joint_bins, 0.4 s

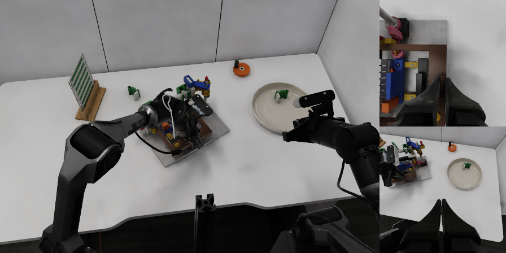R joints 10 38 -48 4 58 -5, 199 -271 300, 68 16 -71, 21 -98 -2, 0. L joints -44 119 -86 -9 42 25, 331 -36 79, 17 -31 -94, -89 -46 0, 7. Camera -291 43 1039, 57 -6 -82, -10 -99 0

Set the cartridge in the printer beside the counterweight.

128 128 128 128 128 128 0 128 127 129 128 128 128 56
